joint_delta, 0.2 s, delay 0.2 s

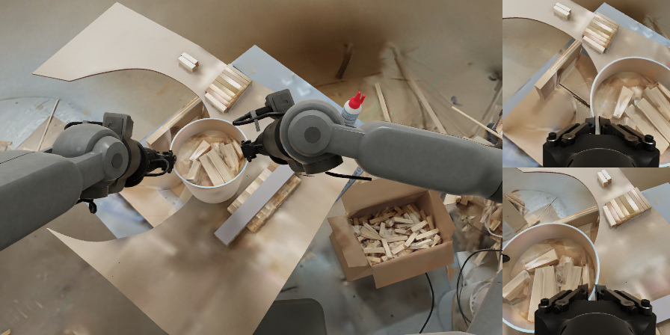R joints 46 52 -69 107 155 -33 55, 518 10 249, 40 32 -86, 42 -90 -14, 12. L joints 85 64 -42 -114 -156 20 -7, 503 171 253, 47 -23 -85, -23 -96 14, 8. Camera 116 24 961, 45 -3 -89, -6 -100 0

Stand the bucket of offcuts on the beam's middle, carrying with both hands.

R530455472528490491473488 L511497452483472487447492
